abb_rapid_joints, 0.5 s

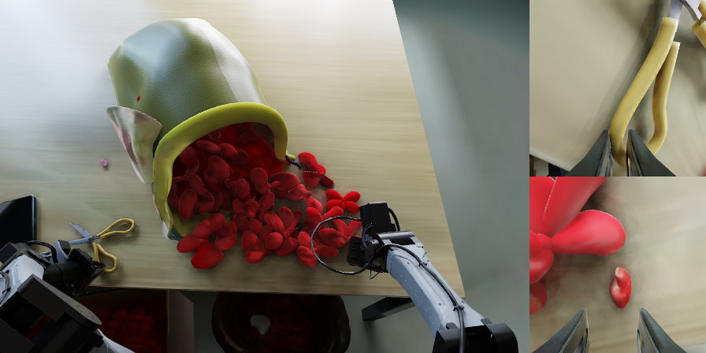R joints 8 92 54 -42 4 20, 302 -200 57, 19 -4 -98, -22 -98 0, 35. L joints 57 118 77 -50 26 1, 258 493 21, 35 -26 -90, 75 -50 43, 14. Camera 61 53 916, 48 1 -88, 3 -100 1
T_ROB_R: MoveAbsJ [7.6,91.9,54.5,-42.2,3.9,20.3], vmax, fine, tool0;
T_ROB_R: g_MoveTo 34.7;
T_ROB_L: MoveAbsJ [57.0,118.4,76.6,-50.2,25.8,1.2], vmax, fine, tool0;
T_ROB_L: g_MoveTo 13.7;

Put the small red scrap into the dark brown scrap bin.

T_ROB_R: MoveAbsJ [6.1,97.2,50.5,-33.6,3.4,18.5], vmax, fine, tool0;
T_ROB_R: g_MoveTo 34.5;
T_ROB_L: MoveAbsJ [59.2,116.2,81.1,-58.4,25.5,4.1], vmax, fine, tool0;
T_ROB_L: g_MoveTo 26.7;
